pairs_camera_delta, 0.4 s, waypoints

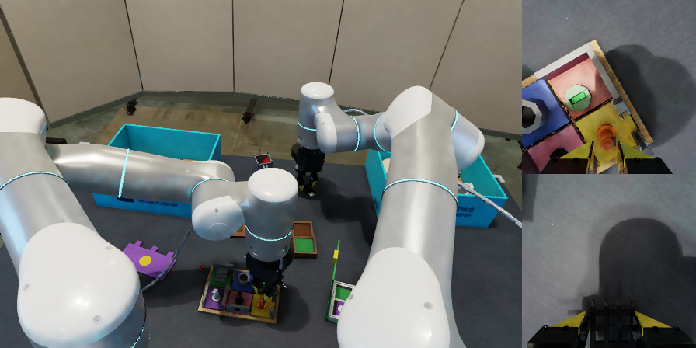R 166 46 1287, -4 76 65, 90 -26 36, 37. L 2 308 922, -3 75 66, 77 44 -46, 21. Camera 911, 4 -75 -66

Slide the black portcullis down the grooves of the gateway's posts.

R: position x=-30 y=-2 z=-77 rotation rx=-12.0 ry=+10.4 rz=+16.3 grip=-10 | L: position x=+9 y=-71 z=+8 rotation rx=+10.6 ry=+19.5 rz=+10.9 grip=-1
